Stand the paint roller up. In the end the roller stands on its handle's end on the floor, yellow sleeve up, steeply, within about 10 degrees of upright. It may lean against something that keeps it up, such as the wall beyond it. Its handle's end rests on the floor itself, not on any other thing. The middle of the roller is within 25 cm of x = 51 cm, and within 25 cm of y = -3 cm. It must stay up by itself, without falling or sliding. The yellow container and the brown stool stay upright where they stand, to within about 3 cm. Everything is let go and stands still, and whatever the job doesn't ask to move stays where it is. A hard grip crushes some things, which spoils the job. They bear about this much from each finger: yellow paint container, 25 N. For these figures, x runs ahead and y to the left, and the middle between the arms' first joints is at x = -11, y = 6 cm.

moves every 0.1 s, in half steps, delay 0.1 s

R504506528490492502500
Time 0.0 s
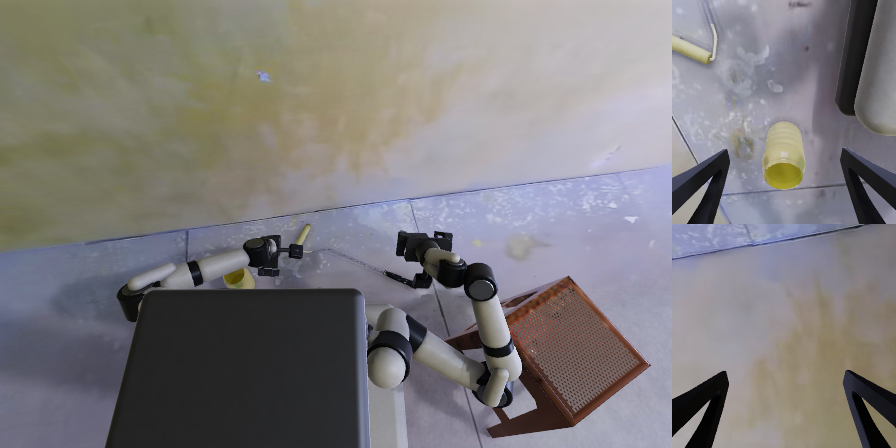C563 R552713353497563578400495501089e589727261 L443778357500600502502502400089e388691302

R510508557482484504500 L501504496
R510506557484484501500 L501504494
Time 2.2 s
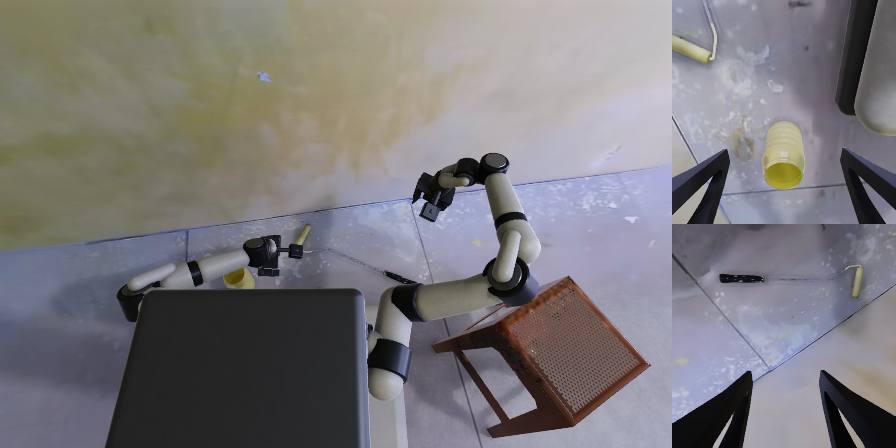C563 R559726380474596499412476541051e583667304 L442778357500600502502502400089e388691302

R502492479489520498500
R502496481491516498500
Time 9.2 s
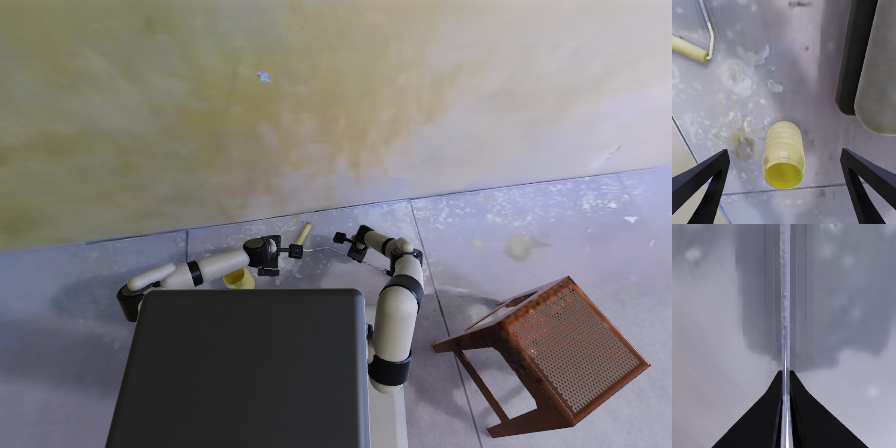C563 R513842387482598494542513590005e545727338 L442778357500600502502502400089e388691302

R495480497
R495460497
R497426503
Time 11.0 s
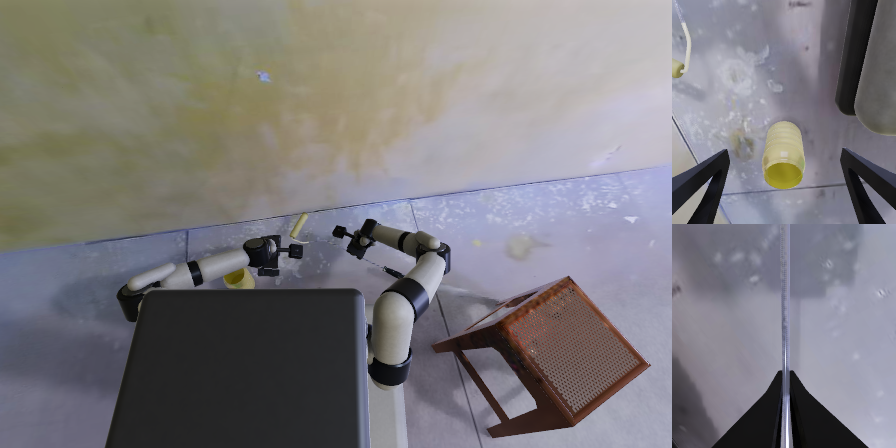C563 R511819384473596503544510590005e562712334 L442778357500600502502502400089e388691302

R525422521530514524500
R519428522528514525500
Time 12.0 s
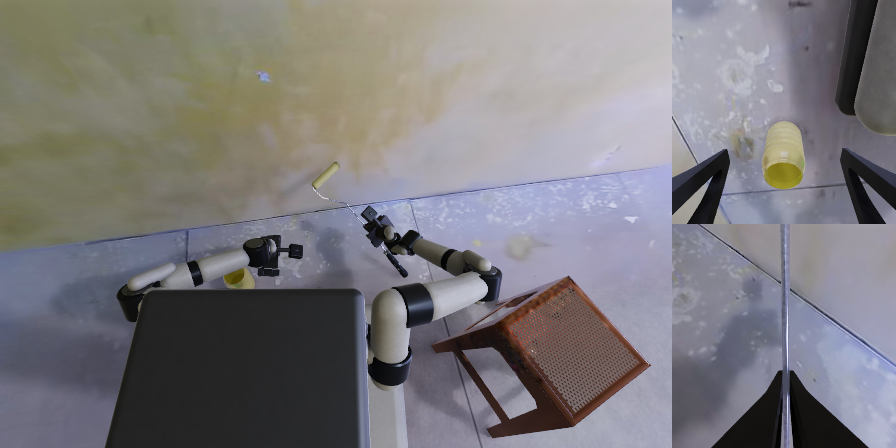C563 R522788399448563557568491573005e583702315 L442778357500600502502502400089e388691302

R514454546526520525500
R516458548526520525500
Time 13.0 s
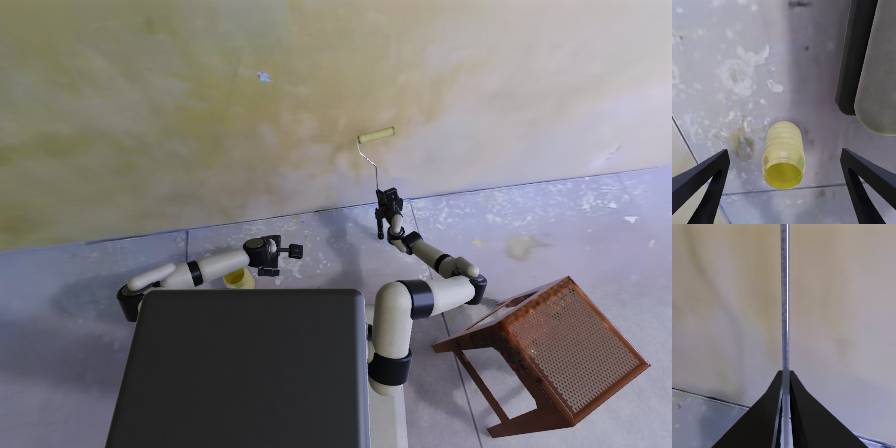C563 R534771426464511593593497537005e580719318 L442778357500600502502502400089e388691302

R497498550512508510500
R501498553515510511500
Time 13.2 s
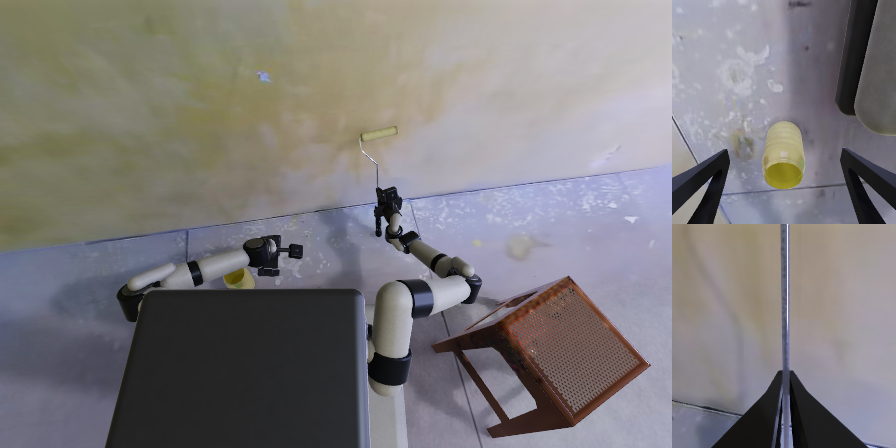C563 R535771430468508594595499533005e577723320 L442778357500600502502502400089e388691302

R488498537514504509500
R484504528510500506500
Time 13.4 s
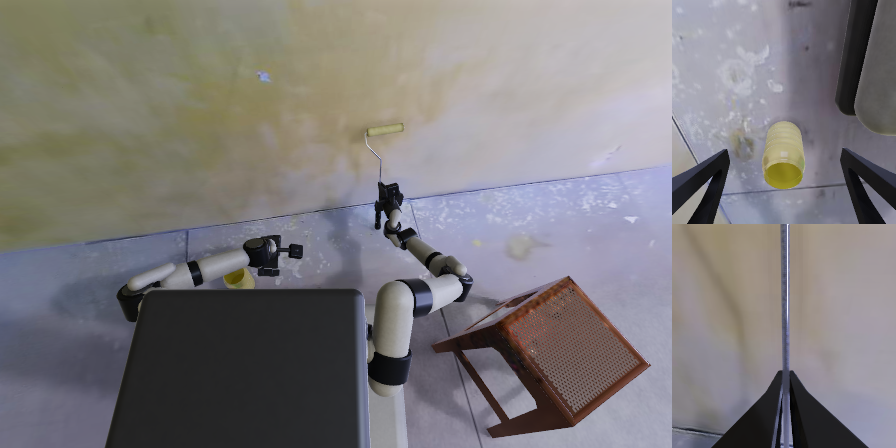C563 R536771435472503596596500528005e574727322 L442778357500600502502502400089e388691302

R488506521
R490502519
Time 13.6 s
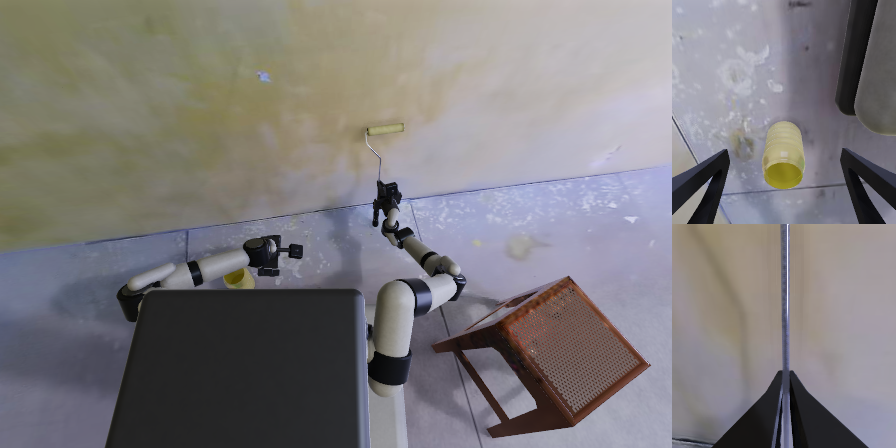C563 R536773438473501596596501527005e571730324 L442778357500600502502502400089e388691302

R491498516
R491500514
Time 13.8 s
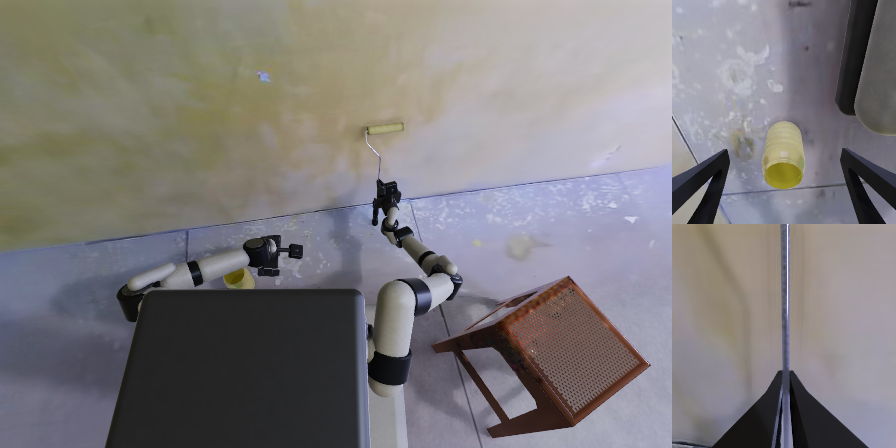C563 R536774440473501596596502527005e569731325 L442778357500600502502502400089e388691302

R488500513
R490500512
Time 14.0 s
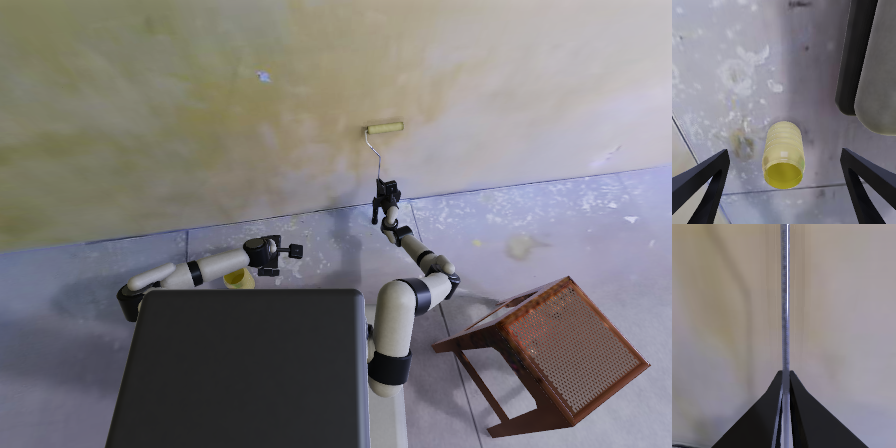C563 R536775441473501596596502527005e568732325 L442778357500600502502502400089e388691302

R490500512
R492498508
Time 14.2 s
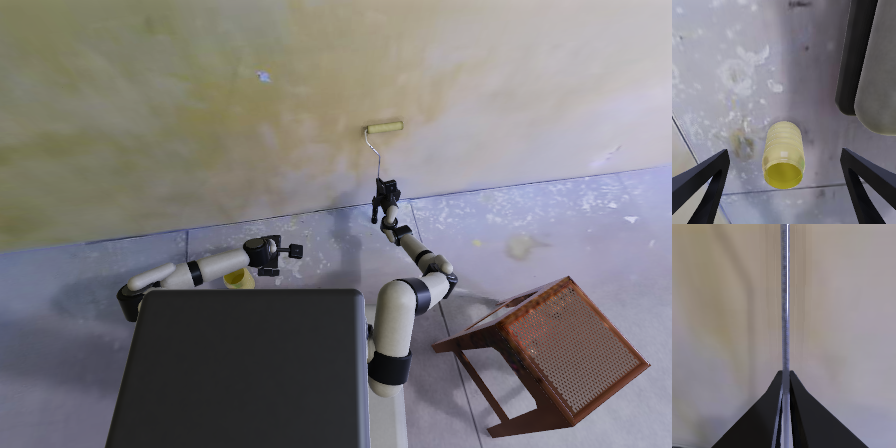C563 R536775442473500596596502527005e567733326 L442778357500600502502502400089e388691302

R490496502
R492496500
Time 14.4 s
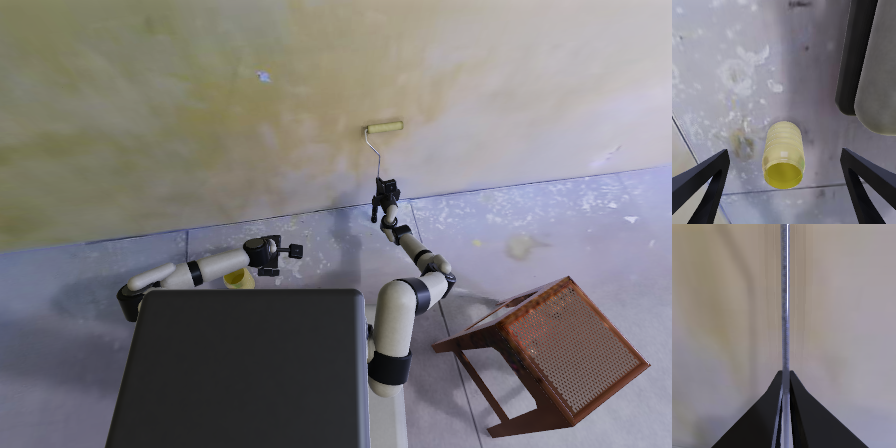C563 R535775443473500596596502527005e566733326 L442778357500600502502502400089e388691302

R492496502
R492496502
R494496499
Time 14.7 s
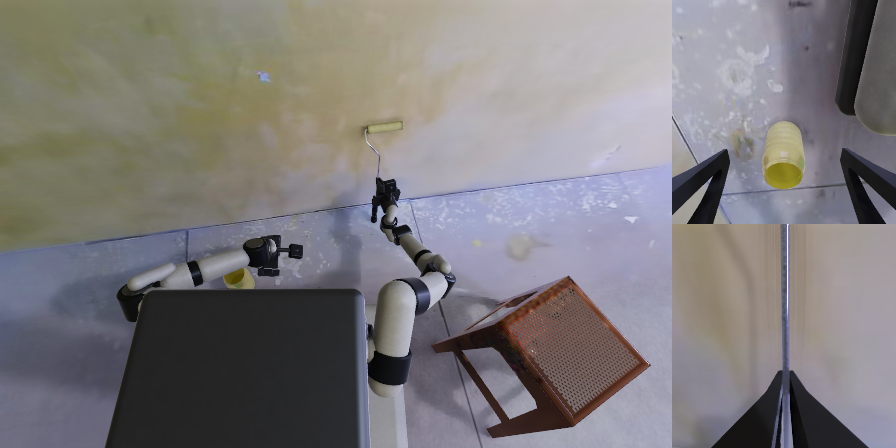C563 R535775443472500596596502528005e566733326 L442778357500600502502502400089e388691302

R494496499
R498496500
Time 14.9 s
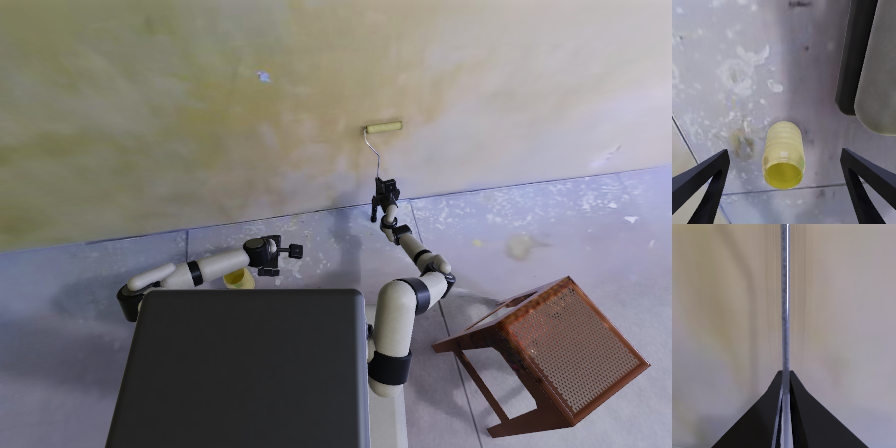C563 R535775443472500596596501528005e566733326 L442778357500600502502502400089e388691302

hold
hold
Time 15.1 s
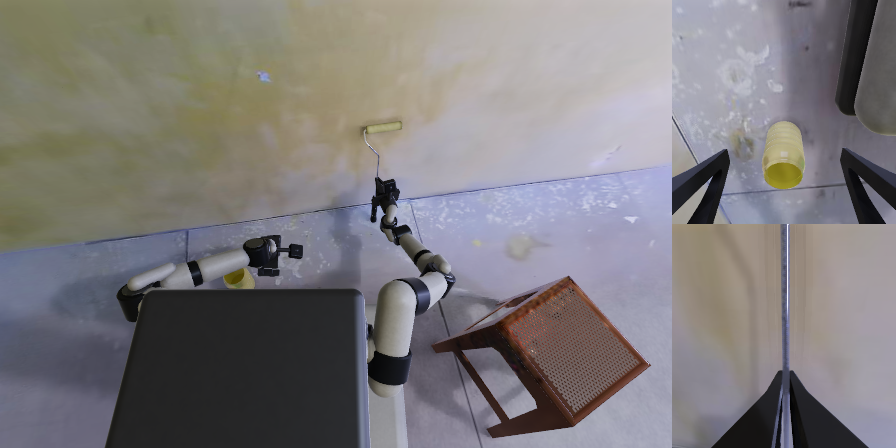C563 R535775443471500596596501529005e566733326 L442778357500600502502502400089e388691302

hold
R500498500502502502523
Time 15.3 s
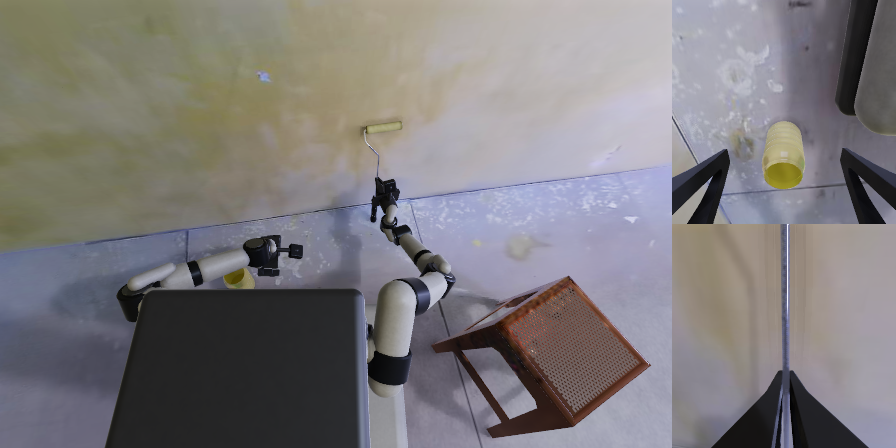C563 R535775443471500596596501529005e566733326 L442778357500600502502502400089e388691302

R500498500502502500523
R500504500498502500516
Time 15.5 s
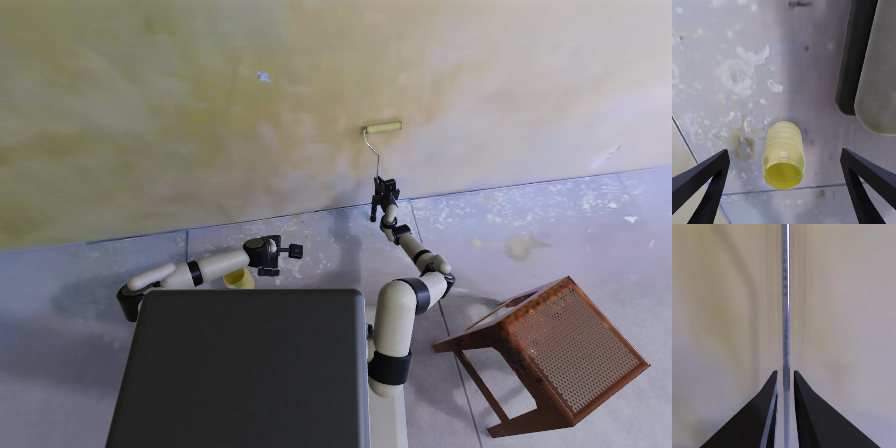C563 R534774443471498596596502529018e565733327 L442778357500600502502502400089e388691302

R502508498
R502504500
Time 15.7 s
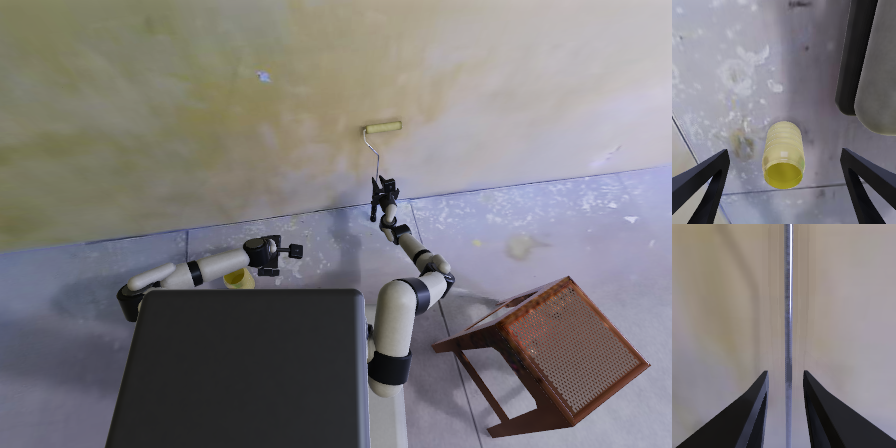C563 R534774443471498596596501529027e565734327 L442778357500600502502502400089e388691302

R504504499
R502504500
R510498471500500500513
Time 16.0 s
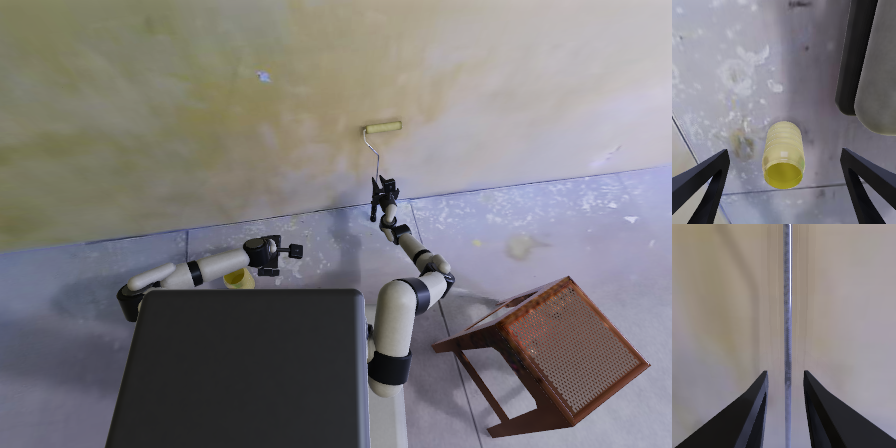C563 R534774443472498596596502529027e566733326 L442778357500600502502502400089e388691302

R516494450500500500513
R522492452500500498507
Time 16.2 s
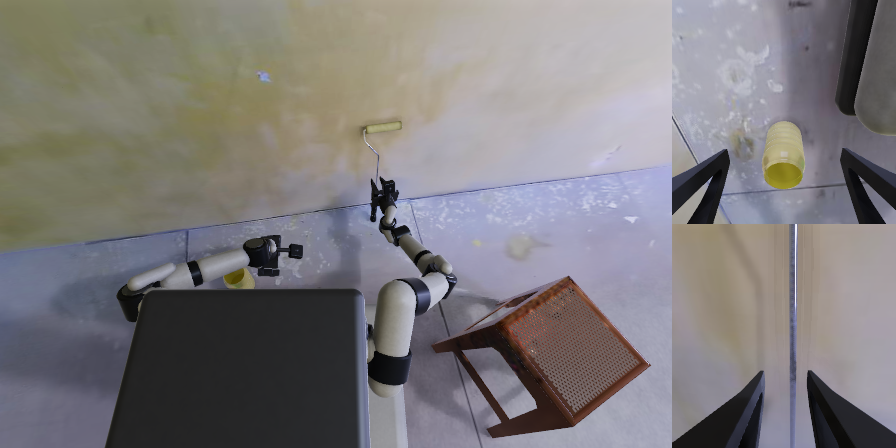C563 R534774440471498596596502529035e568732325 L442778357500600502502502400089e388691302

R526492462500502500517
R515492464502502502516
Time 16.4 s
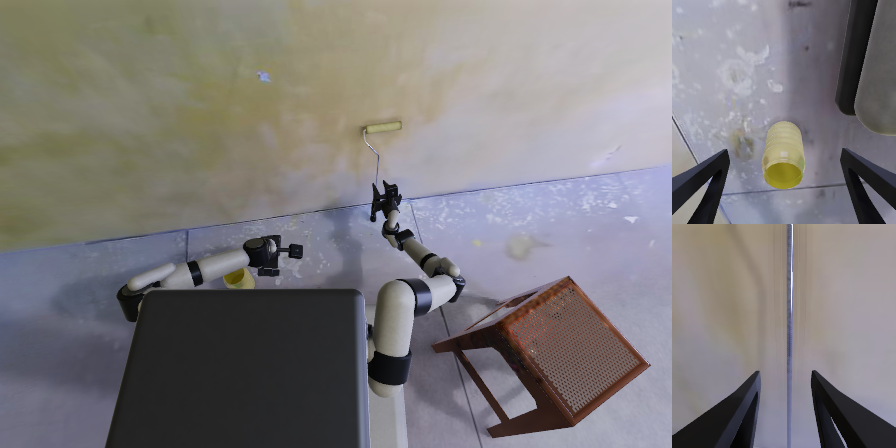C563 R536773436471499596596501529042e572730322 L442778357500600502502502400089e388691302

R512492469502500502509
R509496474
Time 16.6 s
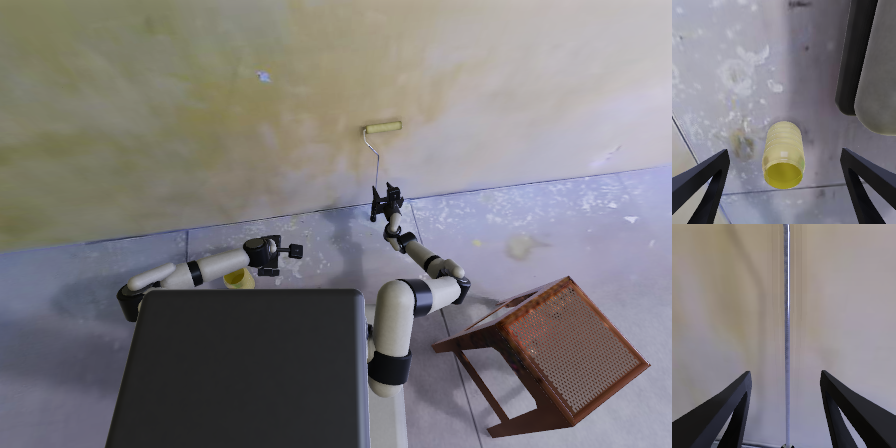C563 R537772432472498596596501529053e574729321 L442778357500600502502502400089e388691302

R509498477
R506496480
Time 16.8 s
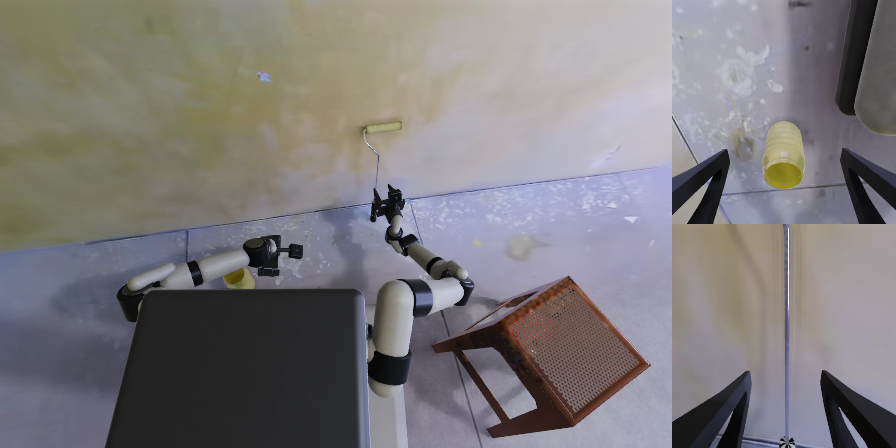C563 R538772430471498596596501529053e576728319 L442778357500600502502502400089e388691302

R504498483
R504498483
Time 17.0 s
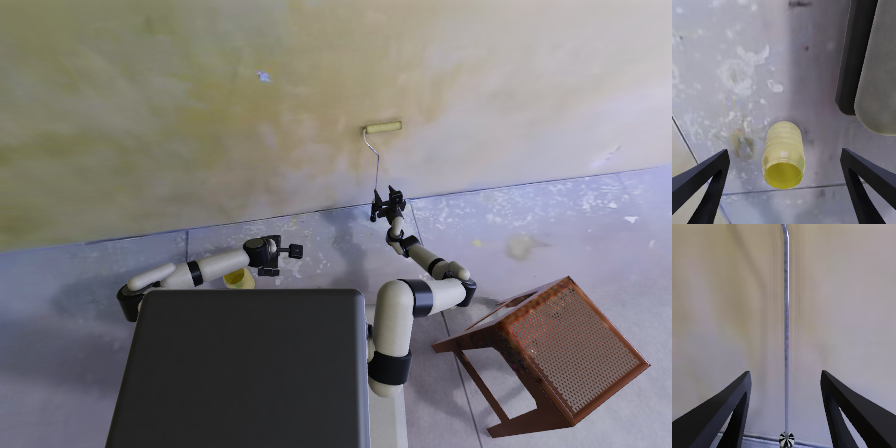C563 R539772429471498596596501529053e577727318 L442778357500600502502502400089e388691302

R505498485
R504498483
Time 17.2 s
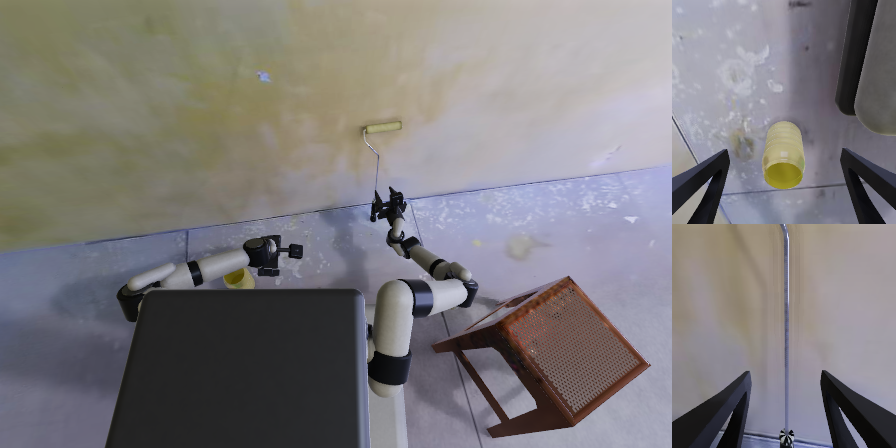C563 R539771427471498596596501529054e578726318 L442778357500600502502502400089e388691302

R502498489
R501500494
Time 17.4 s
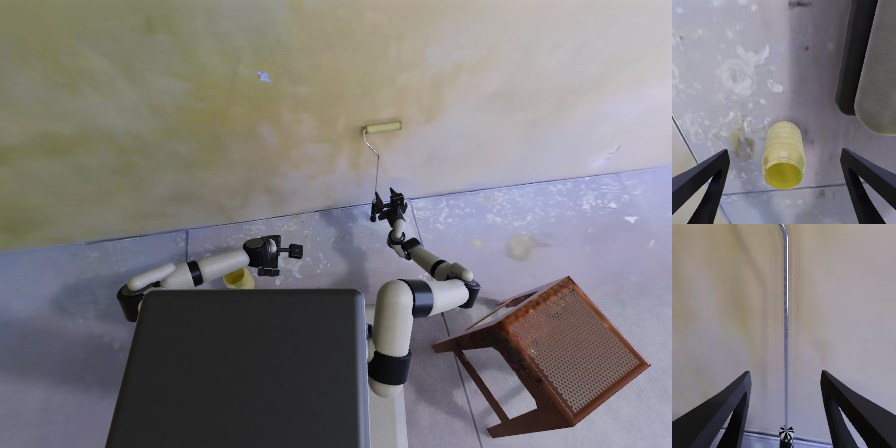C563 R539771426471498596596501529054e578726317 L442778357500600502502502400089e388691302

hold
hold
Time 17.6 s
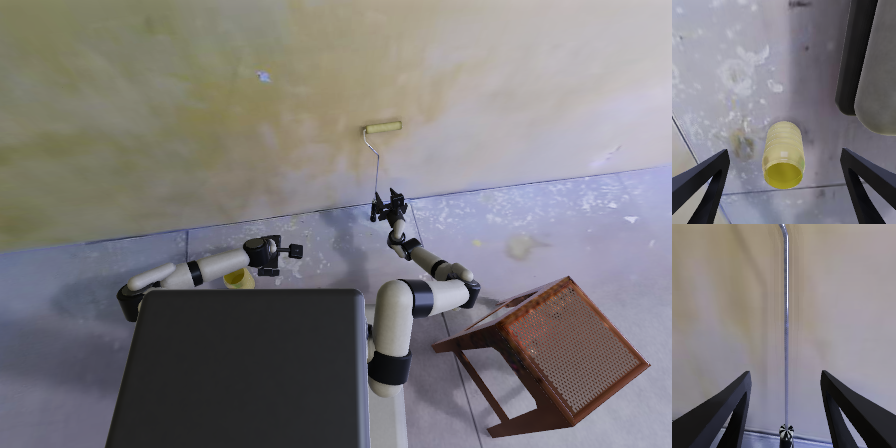C563 R539771426471498596596501529054e578726317 L442778357500600502502502400089e388691302

hold
hold
hold
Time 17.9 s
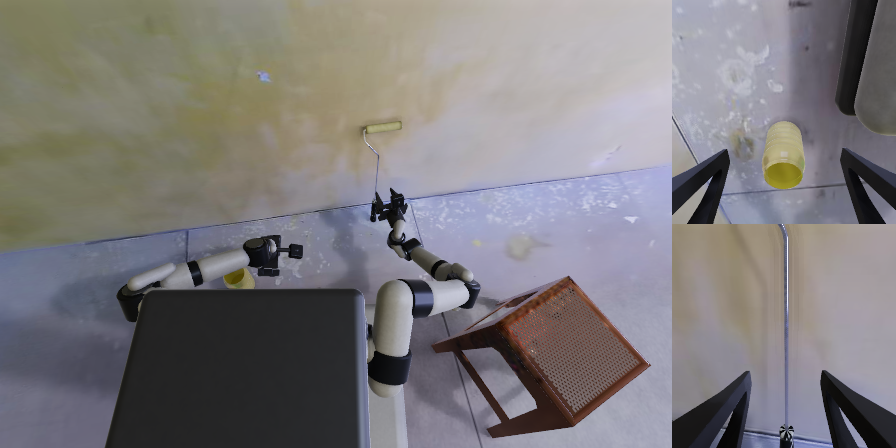C563 R539771426471498596596501529054e578726317 L442778357500600502502502400089e388691302

hold
hold
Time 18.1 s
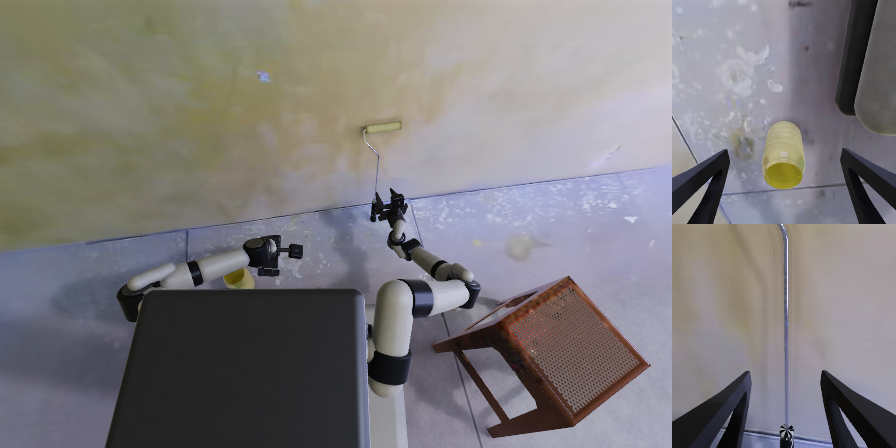C563 R539771426471498596596501529054e579726317 L442778357500600502502502400089e388691302

hold
hold
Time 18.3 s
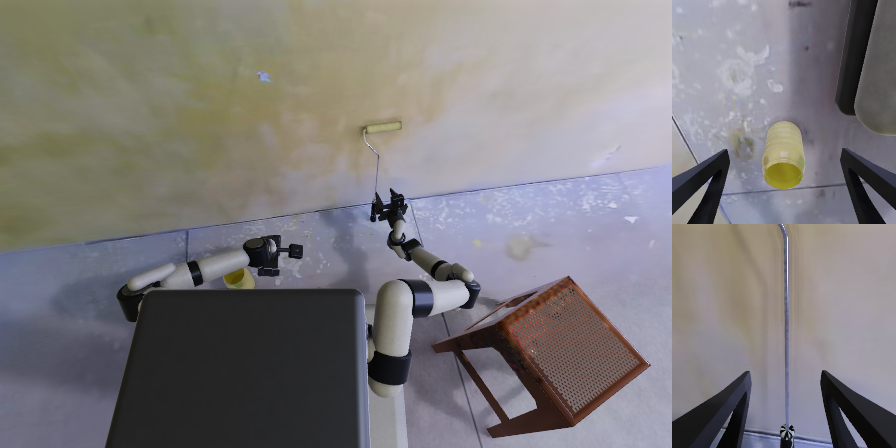C563 R539771426471498596596502529054e579726317 L442778357500600502502502400089e388691302

hold
hold
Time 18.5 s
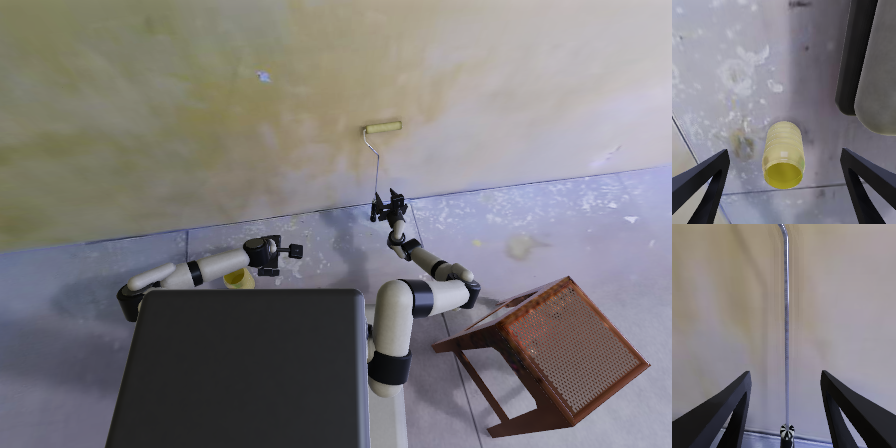C563 R539771426471498596596502529054e579726317 L442778357500600502502502400089e388691302

hold
hold
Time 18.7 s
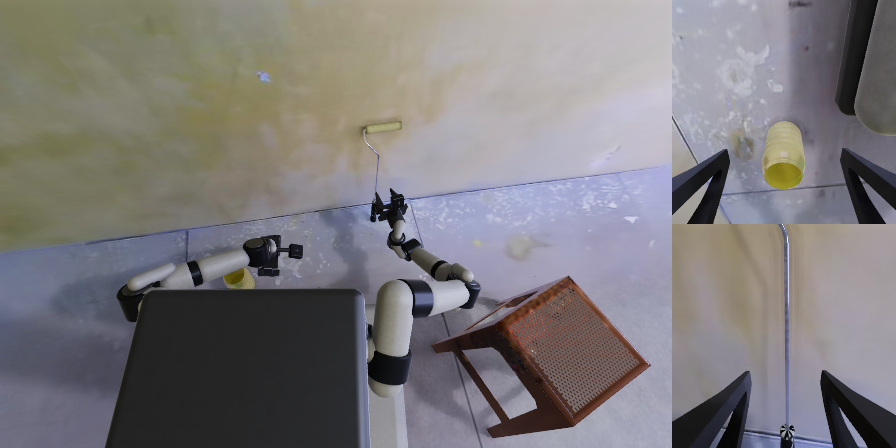C563 R539771426471498596596502529054e579726317 L442778357500600502502502400089e388691302

hold
hold
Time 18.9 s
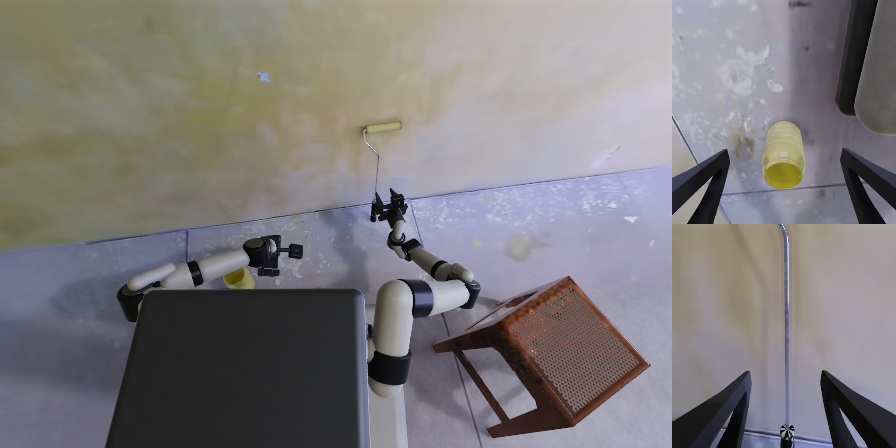C563 R539771426471498596596502529054e579726317 L442778357500600502502502400089e388691302

hold
hold
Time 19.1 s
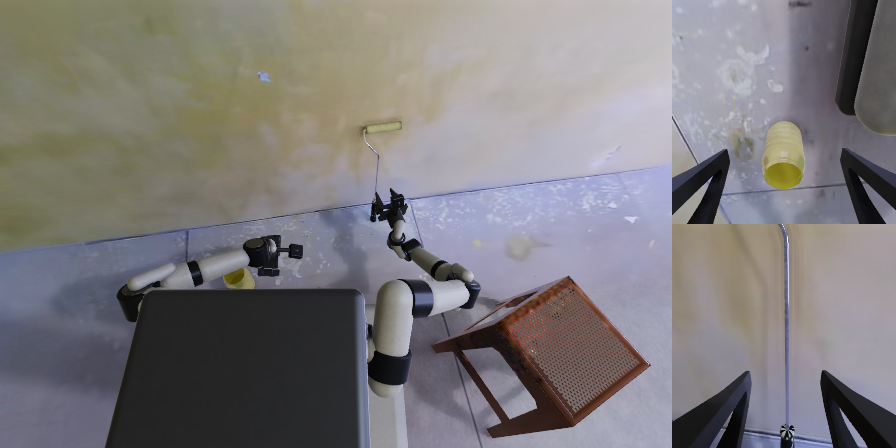C563 R539771426471498596596502529054e579726317 L442778357500600502502502400089e388691302

done
